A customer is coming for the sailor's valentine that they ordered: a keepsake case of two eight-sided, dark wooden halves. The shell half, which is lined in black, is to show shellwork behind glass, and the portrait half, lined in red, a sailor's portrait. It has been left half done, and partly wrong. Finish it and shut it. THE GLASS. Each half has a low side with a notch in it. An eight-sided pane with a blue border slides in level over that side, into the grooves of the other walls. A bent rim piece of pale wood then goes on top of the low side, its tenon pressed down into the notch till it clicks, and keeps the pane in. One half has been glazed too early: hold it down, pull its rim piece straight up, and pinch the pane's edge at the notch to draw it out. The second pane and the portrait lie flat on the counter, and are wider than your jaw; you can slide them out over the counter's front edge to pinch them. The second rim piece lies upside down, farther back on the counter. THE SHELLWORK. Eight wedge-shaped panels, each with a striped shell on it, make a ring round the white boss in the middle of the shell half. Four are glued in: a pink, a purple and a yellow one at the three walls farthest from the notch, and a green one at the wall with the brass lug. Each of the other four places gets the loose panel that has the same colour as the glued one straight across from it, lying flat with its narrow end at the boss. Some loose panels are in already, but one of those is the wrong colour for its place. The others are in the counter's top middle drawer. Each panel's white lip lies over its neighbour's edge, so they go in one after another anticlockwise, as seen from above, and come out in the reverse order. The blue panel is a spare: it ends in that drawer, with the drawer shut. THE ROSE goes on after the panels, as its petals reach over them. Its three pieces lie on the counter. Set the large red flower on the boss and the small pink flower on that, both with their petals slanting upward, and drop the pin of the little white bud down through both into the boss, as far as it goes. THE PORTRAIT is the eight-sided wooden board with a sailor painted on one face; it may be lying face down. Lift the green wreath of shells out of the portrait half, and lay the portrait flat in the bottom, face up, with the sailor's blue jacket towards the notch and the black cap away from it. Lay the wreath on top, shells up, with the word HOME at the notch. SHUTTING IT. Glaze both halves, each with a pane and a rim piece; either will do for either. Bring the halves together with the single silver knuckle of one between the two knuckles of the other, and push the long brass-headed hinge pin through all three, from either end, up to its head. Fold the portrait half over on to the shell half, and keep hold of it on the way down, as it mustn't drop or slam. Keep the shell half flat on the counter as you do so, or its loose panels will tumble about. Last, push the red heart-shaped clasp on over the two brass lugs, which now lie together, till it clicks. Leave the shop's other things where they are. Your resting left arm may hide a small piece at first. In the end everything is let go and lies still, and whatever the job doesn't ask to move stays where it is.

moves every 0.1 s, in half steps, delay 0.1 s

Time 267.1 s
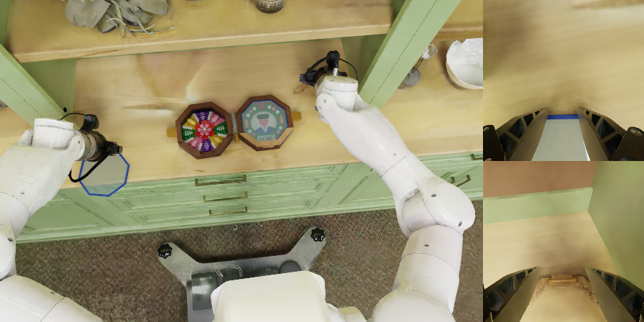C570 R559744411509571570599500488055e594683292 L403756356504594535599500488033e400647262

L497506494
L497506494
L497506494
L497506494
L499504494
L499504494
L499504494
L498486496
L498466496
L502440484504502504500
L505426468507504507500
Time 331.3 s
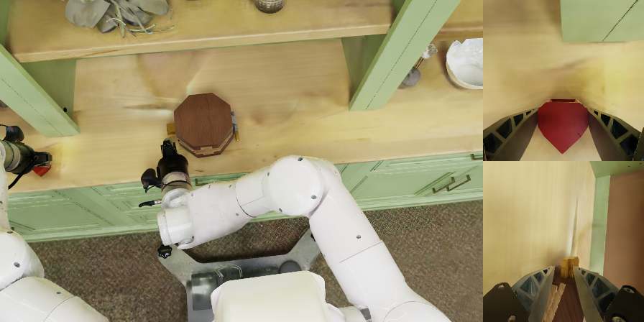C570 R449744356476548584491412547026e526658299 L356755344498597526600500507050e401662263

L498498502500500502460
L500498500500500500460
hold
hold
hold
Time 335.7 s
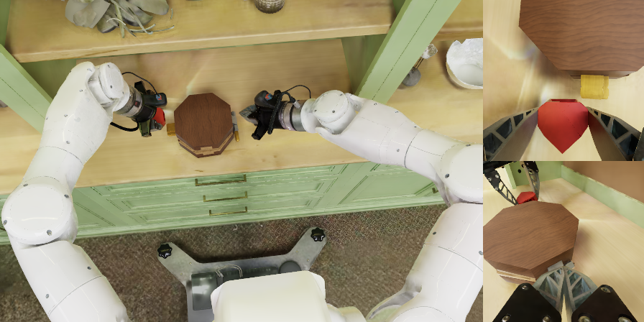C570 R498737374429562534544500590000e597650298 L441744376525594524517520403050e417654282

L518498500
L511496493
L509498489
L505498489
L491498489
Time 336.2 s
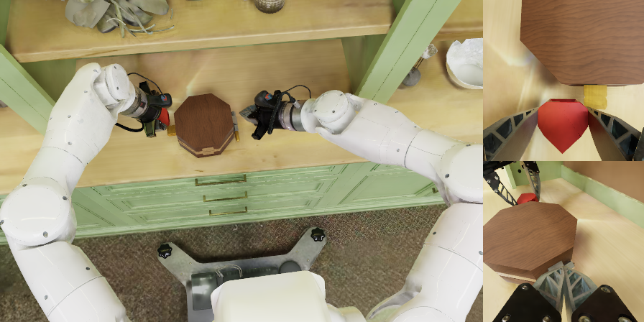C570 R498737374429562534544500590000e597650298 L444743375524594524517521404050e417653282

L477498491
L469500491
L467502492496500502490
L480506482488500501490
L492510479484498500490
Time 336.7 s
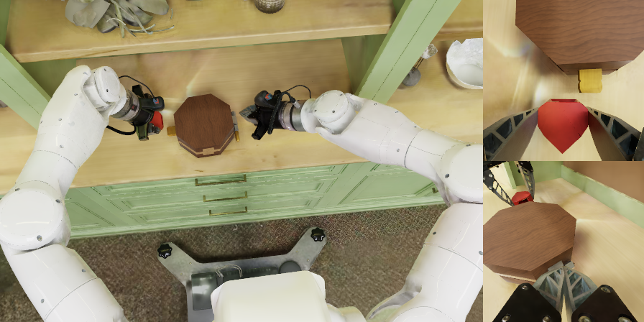C570 R498737374429562534544500590000e597650298 L439744372525594522516518403050e415653280

L502514478484500498490
L502510484486500498490
L500508486488500501490
L501508488490500501490
L501508488490500499490
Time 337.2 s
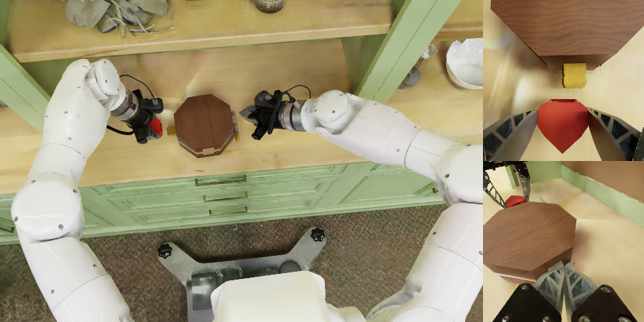C570 R498737374429562534544500590000e597650298 L439746367526596510516506402050e420655284

L500508486490500499490
L499506490494500501490
L500504496
hold
hold
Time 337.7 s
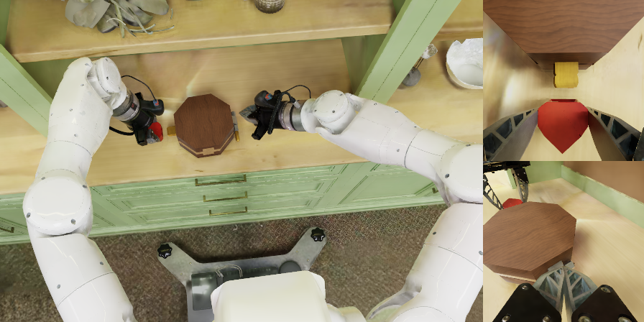C570 R498737374429562534544500590000e597650298 L439747365526596505516500401050e423656286

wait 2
R492504499 L504500498498498500490
R484510500 L508500497
R480512500500502500500 L512500497498498498490
R482508502 L512500499
R484506500 L510500501
R484506498500502500500 L506500501
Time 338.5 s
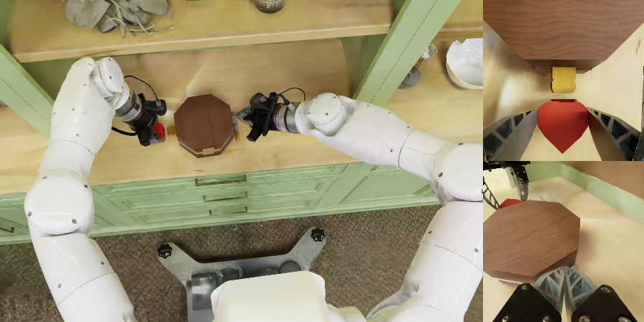C570 R495739373430562535544500590000e595651299 L441748365526596504518499402050e424656286

R488506503 L506500501
R484506498500502502500
R490504501
R494502501
R496498504
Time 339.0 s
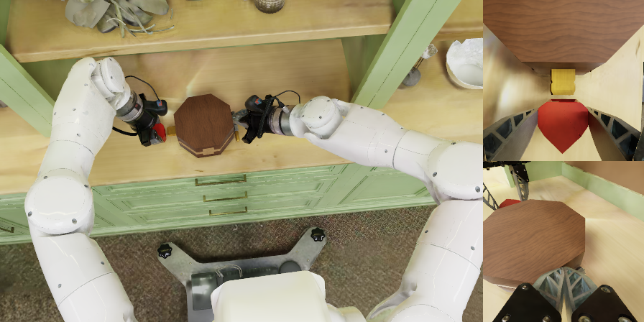C570 R493741373430562535545501589000e594652300 L441748365526596504518499402050e424656286

R498498504
R500496504
R498498504
hold
hold
hold
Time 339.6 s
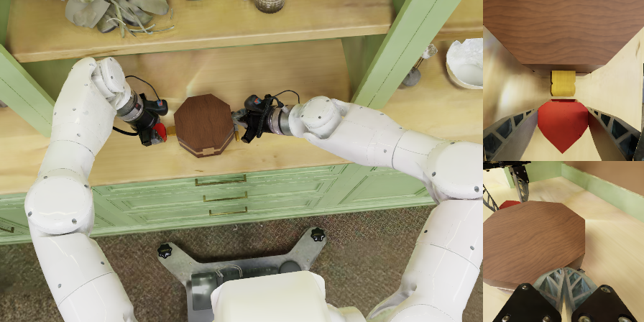C570 R492741373430562536546500589000e594652300 L442748365527596504518499402050e424656286

hold
L504498500
L510500501
L510498503
L512498503
L514498504
L510498503
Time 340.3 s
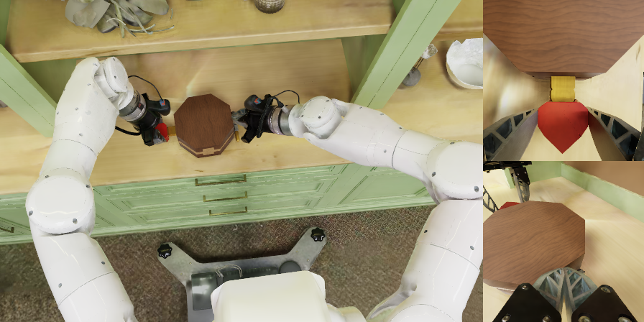C570 R492741373430562536546500589000e594652300 L443748365527596504518499402050e424656287

L508498501
L504498500
L504498500
L504498498
hold
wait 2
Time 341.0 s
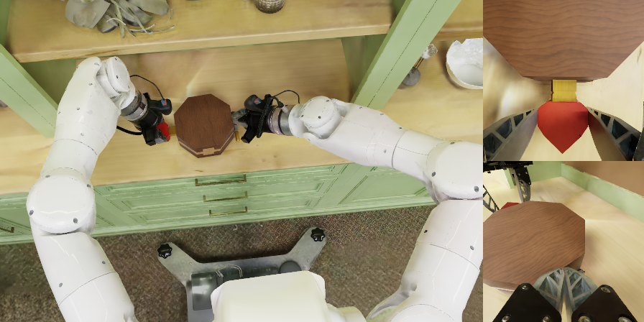C570 R492741373430562536546500589000e594652300 L444748365526596504518499402050e425656287

hold
L508498501
L514498502
L520500504
L524498505
L524498505
L517498506
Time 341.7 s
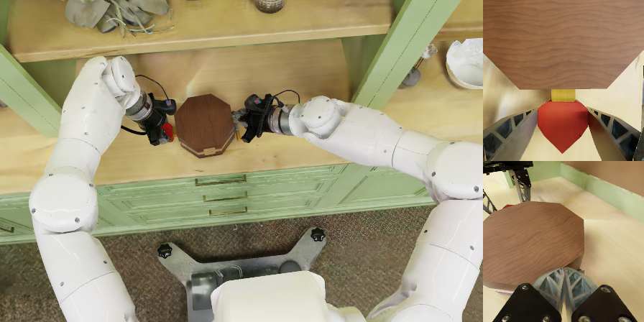C570 R492741374430562536546500589000e594652300 L447748365526596503518498402050e425656287

L513498506
L515498506
L517498506
L515498506
L514498504
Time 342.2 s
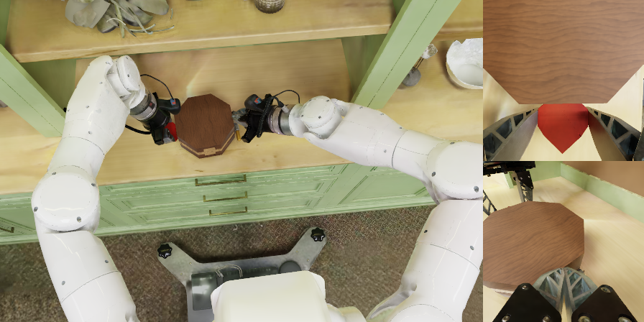C570 R492741374430562536546500589000e594652300 L450748365526596503518499402050e426656288

L516498504502498500490
L516498504
L514498504
L514498504
L514498504
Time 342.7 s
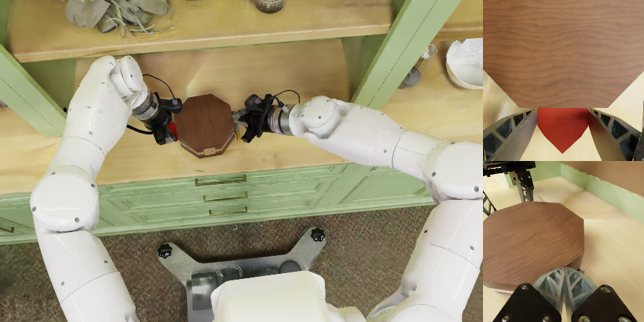C570 R492741374430562536546500589000e594652300 L450748366525597504519499402050e426656288

L514498504
L514498504
L514498504
L514498504
L514498504
R506498497 L514498504
R514496498 L514498504
R520494498 L514498504
R524496503 L512498503
R519498506 L508498503500500498517
R513500507 L508498503500500498517
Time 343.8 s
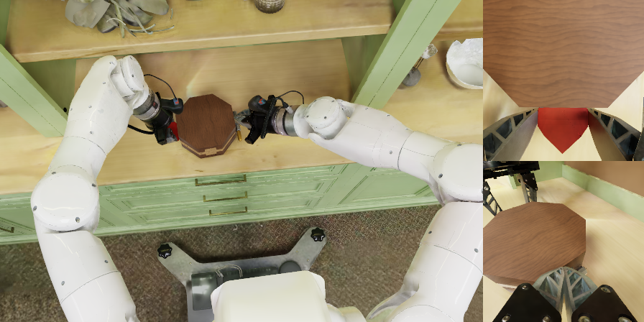C570 R495740372429561535545501589000e596652299 L451748366525597504519499402050e426656288

R509500507 L504498502500500498514
R509502507 L490502501
R509502507 L490502501
R509502507 L494504499
R507500507 L496502500
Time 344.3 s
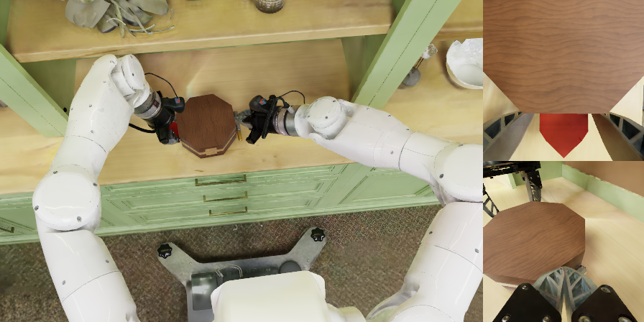C570 R495740372429561535545501589000e597651298 L453747366527596504519499402065e426655288

R529478493 L480476496
R549456479 L462452494
R565444461 L447436484
R566440445 L445436470
R558452450 L448444458
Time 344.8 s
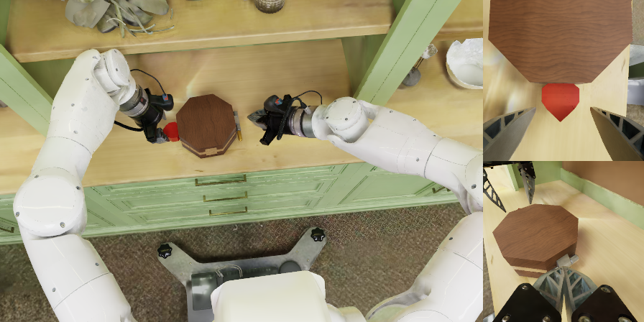C570 R506731367430562536546500589000e606647291 L445739363527596503518498402065e421651284

R536464464e548498451 L456456459
R525476473e532504463 L466466464
R516482482 L475476475e477472475
R511488487 L480480480e484472480
R507492491 L482482482
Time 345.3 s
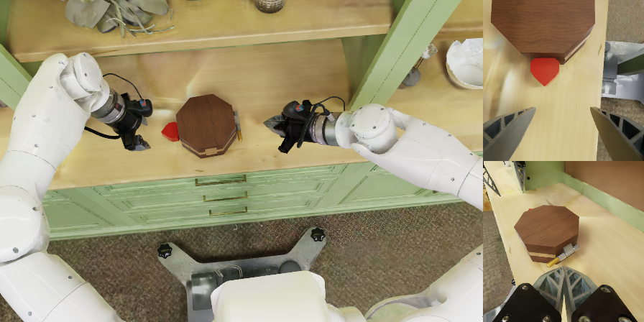C570 R515724360430561536546500589000e616645280 L436730354527596504519498402065e410644275

R505496490 L485484486
R505498490 L489486489
R505498492 L489488489
R503498494 L491490491
R500500496 L491490491
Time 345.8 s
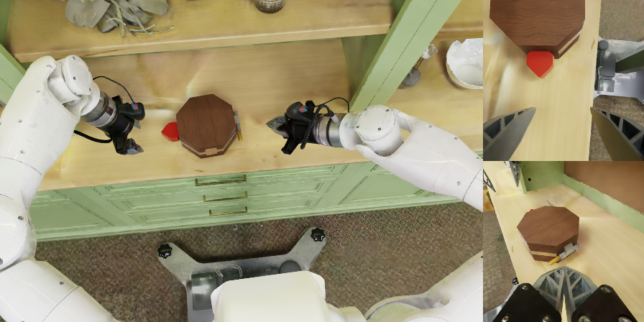C570 R516723359430561536546500589000e618645278 L433727351527596504519499402065e407641272

R500502496 L491490491
R500502496 L491490493e499480492
R500502496 L494494495e502480496
L498496500
hold
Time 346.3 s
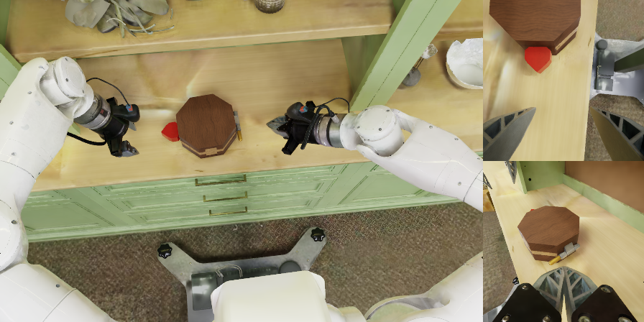C570 R516723359430561536546500589000e618645278 L431725349527596504519498402065e407639270

L504498502
L502496502
L502496502
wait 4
R475534489498526498500
R448566480498550496500
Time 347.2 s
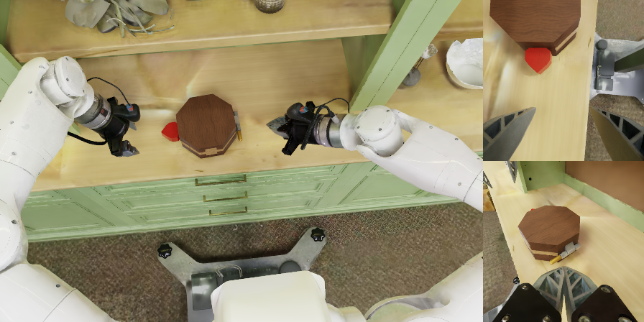C570 R516724360432561540550500587000e617646279 L431725349527596504519499402065e407638270

R425586452494550497500
R446556460496530500500
R448560462494530499500
R455560487498540500500
R441568471496532500500e419572558
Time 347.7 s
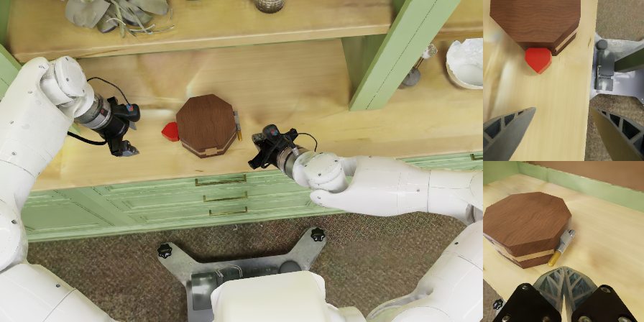C570 R505739356454563562580499560000e608653289 L431725349527596504519499402065e407638270

R466552496496518500500e451556529
R480538514
R500518520
R499506506
hold
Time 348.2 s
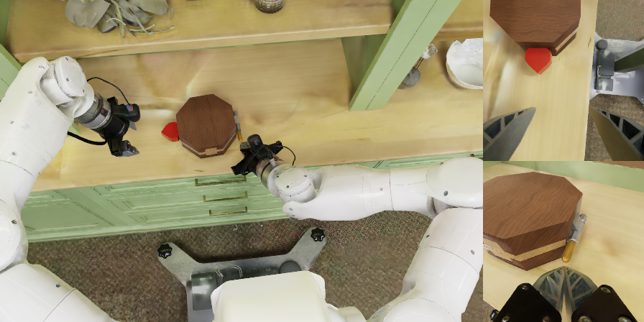C570 R500749355461565565586500551000e598662297 L431725349527596504519499402065e407638270

hold
R495500506
R495500511
R496500516
R498500516
R496498514
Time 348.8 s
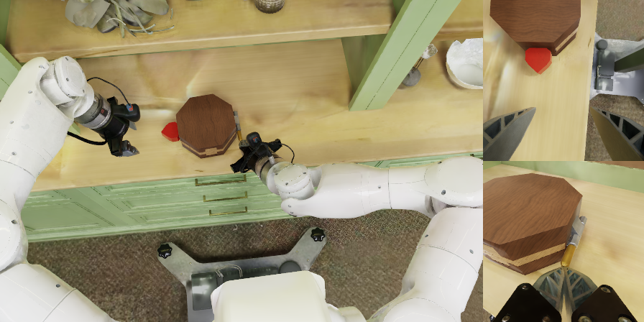C570 R499749357461565565586500551000e597662297 L431725349527596504519499402065e407638270

R496498516
R497498510
R499498506
hold
hold
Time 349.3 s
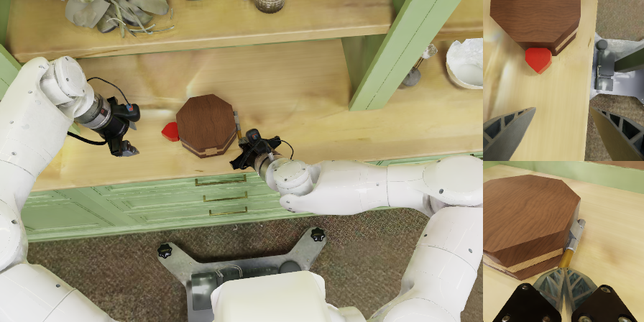C570 R499749359461565565586500551000e597662297 L431725349527596504519499402065e407638270

R499500506
R497500510
R499500508
R497498506
R500498504
R500498504
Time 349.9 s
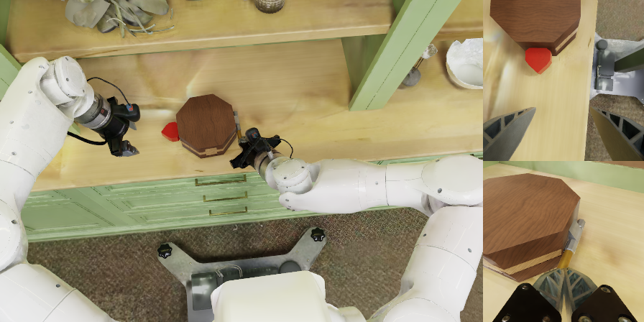C570 R498749360461565565586500551000e597662297 L431725349527596504519499402065e407638270

R500496504
R500496504
R500496502
R500498502
R500500500
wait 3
R504496482
R506494464
R513480455500492500514
R521466454500486500507
R542444484500470500514
R552432506500452502509
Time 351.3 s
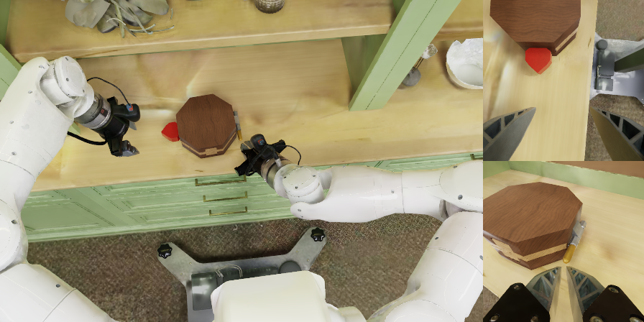C570 R501743353454564562581501559010e604659292 L431725349527596504519499402065e407638270

R569428532504456500519
R567434531502458500514e553474437
R556446524502466500515e533486457
R549452528502476500509
R529472513500482500507
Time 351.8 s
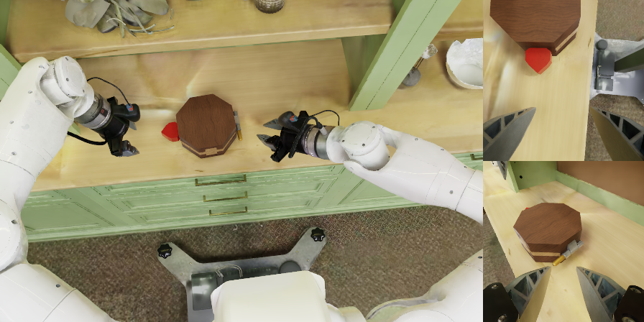C570 R513726356432562540552501586035e619650278 L431725349527596504519499402065e407638270

R523484513500490500500
R510496505
R506500503
R500504498
R500504496
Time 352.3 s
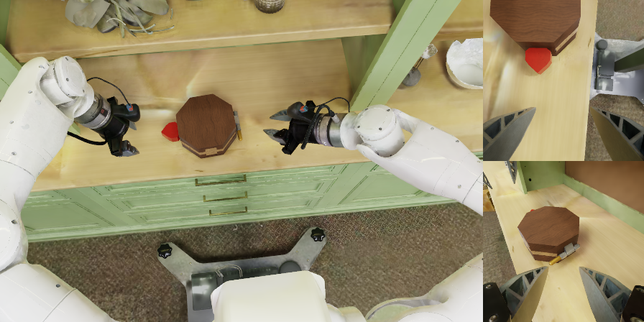C570 R516723359430561536546500589040e619648277 L431725349527596504519499402065e407638270

R500504496
R500504496
R500504496
R500504496
hold
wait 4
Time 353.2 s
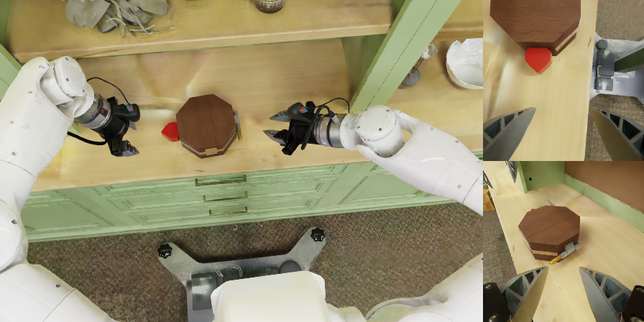C570 R516723358430561536546500589040e619648277 L431725349527596504519499402065e407638270

hold
hold
hold
hold
hold
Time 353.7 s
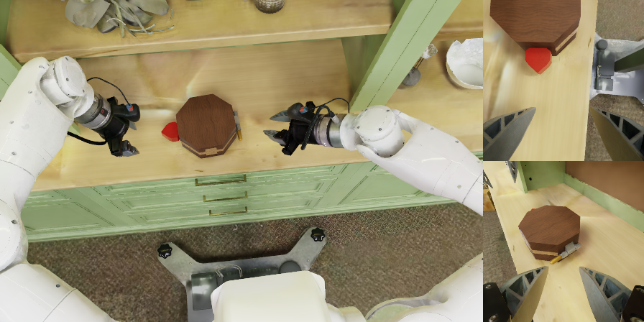C570 R516723358430561536546501589040e619648277 L431725349527596504519499402065e407638270

hold
hold
hold
hold
hold
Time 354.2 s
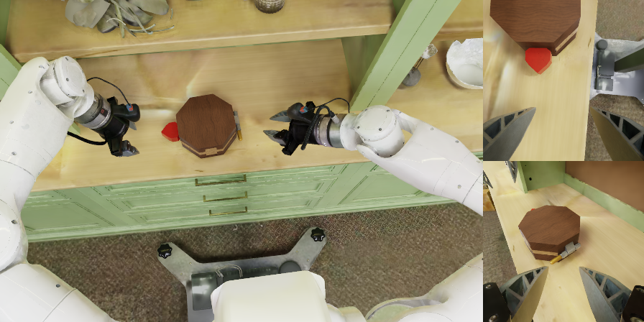C570 R516723358430561536546501589040e619648277 L431725349527596504519499402065e407638270

done
